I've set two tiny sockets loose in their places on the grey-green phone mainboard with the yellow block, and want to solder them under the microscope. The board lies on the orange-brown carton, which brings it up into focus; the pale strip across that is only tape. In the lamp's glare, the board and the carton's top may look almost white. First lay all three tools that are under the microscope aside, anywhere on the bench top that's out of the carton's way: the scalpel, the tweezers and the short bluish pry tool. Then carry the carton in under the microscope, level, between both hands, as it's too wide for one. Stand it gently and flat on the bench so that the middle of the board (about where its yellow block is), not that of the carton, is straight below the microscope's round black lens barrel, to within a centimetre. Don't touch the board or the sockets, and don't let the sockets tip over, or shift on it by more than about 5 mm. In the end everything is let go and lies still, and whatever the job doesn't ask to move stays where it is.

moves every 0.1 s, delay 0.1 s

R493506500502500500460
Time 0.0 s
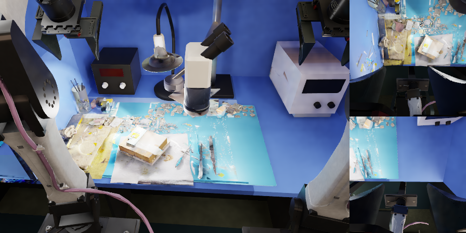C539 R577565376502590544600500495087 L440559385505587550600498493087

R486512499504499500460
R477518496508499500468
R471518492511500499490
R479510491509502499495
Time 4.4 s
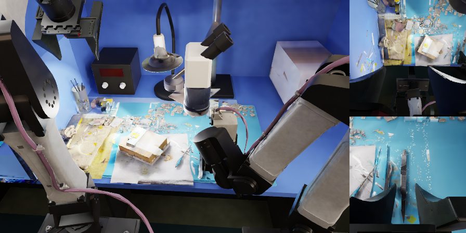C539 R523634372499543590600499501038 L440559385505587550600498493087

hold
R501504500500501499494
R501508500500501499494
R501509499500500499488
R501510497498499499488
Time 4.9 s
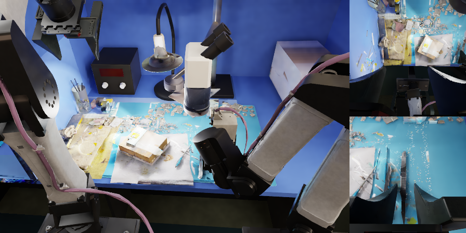C539 R523634373501541591600499499031 L440559385505587550600498493087

R501510496497499499488
R499510495497498499488
R498499494496497500489
R497489493496497500491
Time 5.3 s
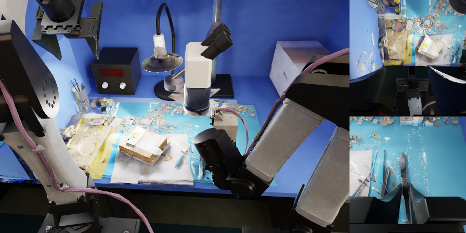C539 R525634373503539592600498497015 L440559385505587550600498493087

R496480495497497502492
R492474500500498504493
R502471509503504506495
R514470516505510507495
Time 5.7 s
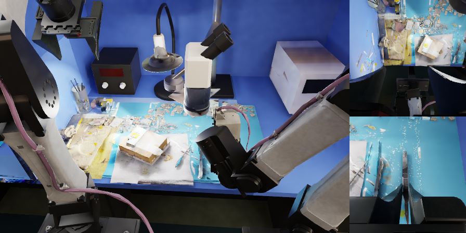C539 R528633370504546589600492500012 L440559385505587550600498493087

R512476515505509506504
R516480516505509506500
R524483517505510504500
R532484518504512503500
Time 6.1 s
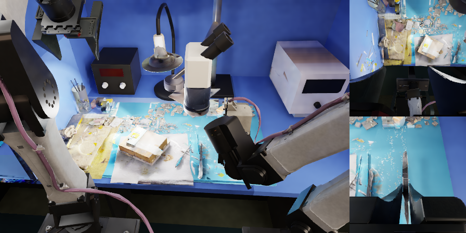C539 R536628373513544589599495488012 L440559385505587550600498493087

R522489512503507502500
R524493510502506501500
R529495511502507501500
R536494513501509501500
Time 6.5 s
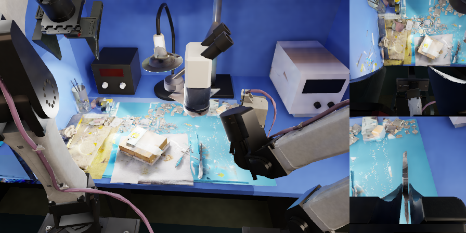C539 R546626378524542588597497475012 L440559385505587550600498493087

R523495510501505500500
R522496510501506501500
R527497511501508501500
R533500512500511501500
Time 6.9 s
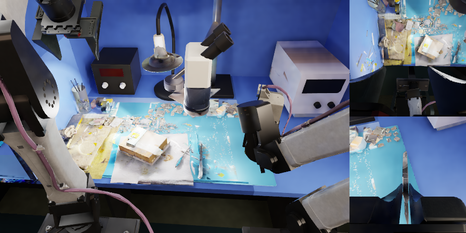C539 R556626380532542585594497466012 L440559385505587550600498493087

R521499510500507501500
R515501510501506502500
R512500512503506502500
R512501511502506502500
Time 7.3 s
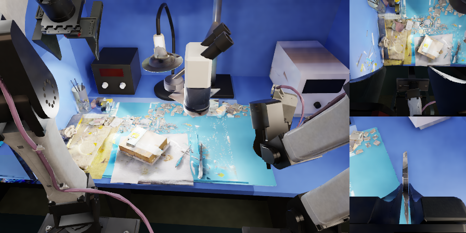C539 R567629381543543579589496454012 L440559385505587550600498493087

R509500510502505502500
R504499510503503502500
R499499510504502502500
R497500509504501502500
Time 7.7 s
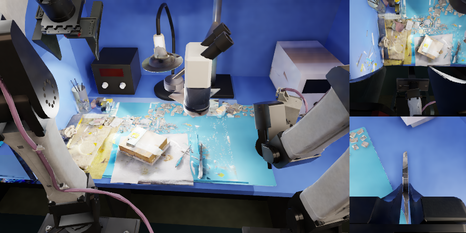C539 R571632382548544576586495449012 L440559385505587550600498493087

R498501507503501502500
R498503505502501502500
R499504504
R499503503
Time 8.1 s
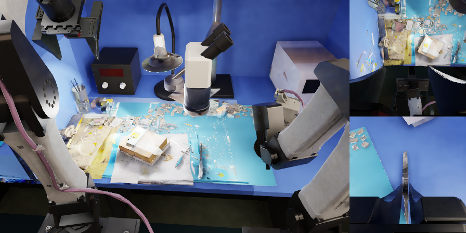C539 R571633383547544576586496449012 L440559385505587550600498493087

R499501502
R499499502
R499498502
R499498502
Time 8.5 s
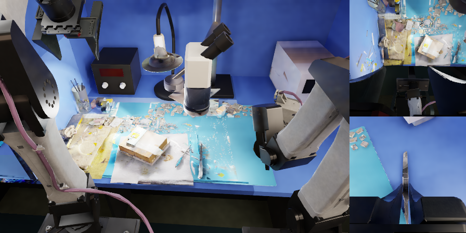C539 R571634384548543576586496449012 L440559385505587550600498493087

R499498502
R499498501
R499498501
R499498501
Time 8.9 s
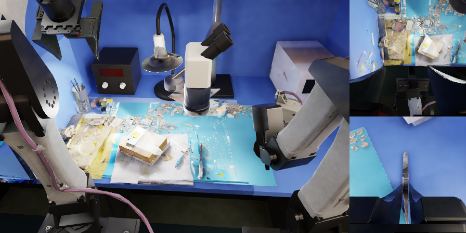C539 R571634384548543576586497448012 L440559385505587550600498493087

R499499501
R499498501
hold
R499499501
R499499501
R499499501501499500527
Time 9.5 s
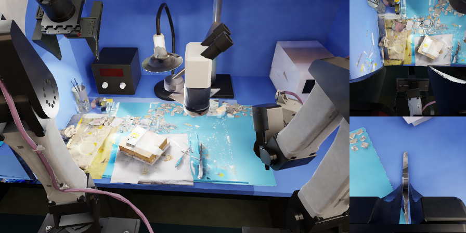C539 R571634384548543576585498448012 L440559385505587550600498493087

R499499501501499500527
R499500500500500500517
hold
hold
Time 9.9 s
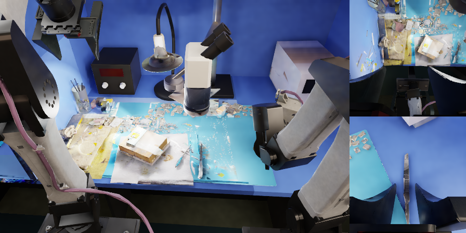C539 R571633384547543577585499448038 L440559385505587550600498493087

hold
R501492499
R501484498
R493473499502498500500
R485467501504497501500
R472471499504495502500
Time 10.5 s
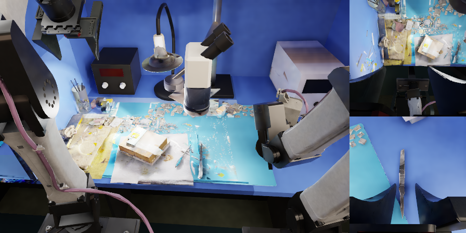C539 R570632380547547575586494450038 L440559385505587550600498493087

R465476498504494503500
R464482496503494503500
R464485495504495504500
R462487494504495504500
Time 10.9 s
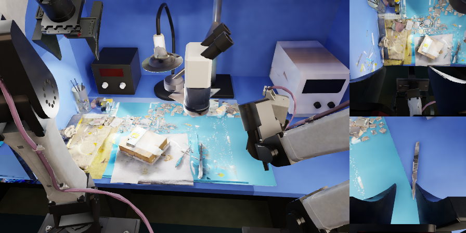C539 R559628376538550578591493460038 L440559385505587550600498493087

R460489493504495504500
R460488493504495504500
R459487493505496505500
R459488492504496505500
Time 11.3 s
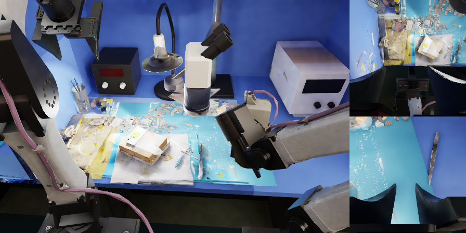C539 R546628371528552581596494472038 L440559385505587550600498493087

R459488492504496504500
R459488492504496504500
R458487492504496505500
R457489492504496505500
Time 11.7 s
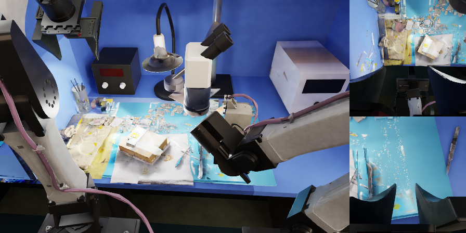C539 R534627367520553582598494481038 L440559385505587550600498493087

R457490493503496505500
R461492495503497504500
R472492499503499504500
R479499502503500503500
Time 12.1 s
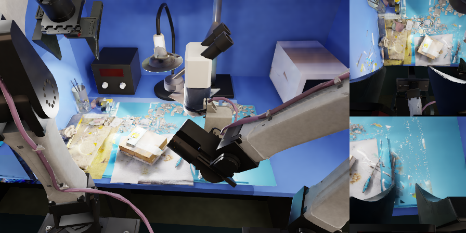C539 R520627363511554583599496490038 L440559385505587550600498493087

R483503503502500502500
R484505504
R487504506
R490504507503500502500
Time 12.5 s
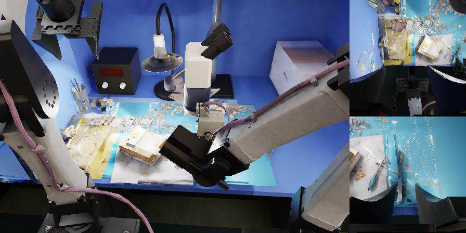C539 R516629362509554583600497491038 L440559385505587550600498493087

R493504507
R498507505
R502510503500500496500
R505511503500500496500
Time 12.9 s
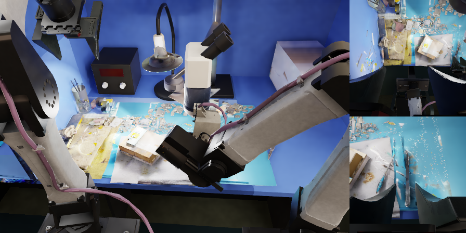C539 R512630364506553585600503491038 L440559385505587550600498493087

R506511503500500496500
R507509502500500496500
R507508501499500495500
R506506501499500496500
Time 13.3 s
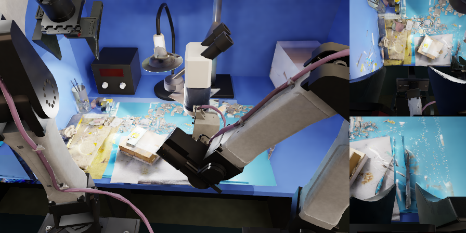C539 R512632365506552585600502491038 L440559385505587550600498493087

R506505501500500496500
R505505501500500497500
R505505501500501497500
R505504501500501497500
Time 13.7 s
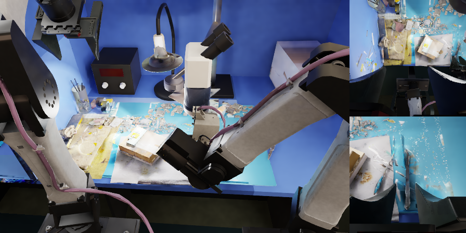C539 R512633365506552585600501492038 L440559385505587550600498493087

R504502501
R503500501
R502499500
hold
